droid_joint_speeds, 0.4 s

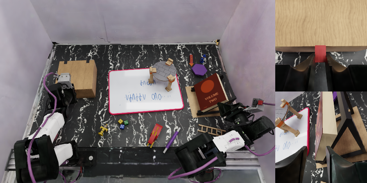R joints -66 48 14 5 -71 7, 219 -399 153, 98 11 -16, 1 -85 -53, 35. L joints 11 63 22 11 6 3, 315 347 91, 86 5 -51, 6 -100 1, 18. Camera -168 12 930, 51 -1 -86, 0 -100 1

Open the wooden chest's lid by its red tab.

[0.00, 0.00, 0.00, 0.00, 0.00, 0.00, 0.60, -0.04, -0.07, 0.68, -0.67, -0.03, -0.02, 0.84]
